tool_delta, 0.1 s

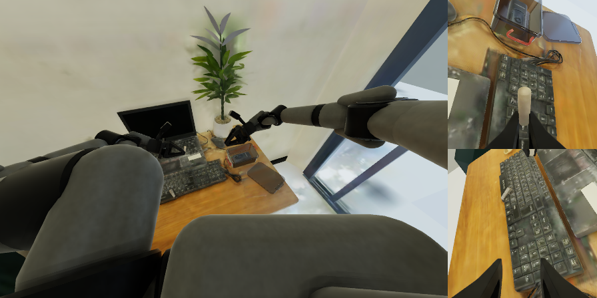R 16 410 434, -83 40 -39, -17 48 86, 29. L -184 432 398, 87 47 12, 36 -46 -81, 7. Base. Camera 569, 0 72 70, 100 0 0

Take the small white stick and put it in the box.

R504496506504509503501 L509516521495510497493
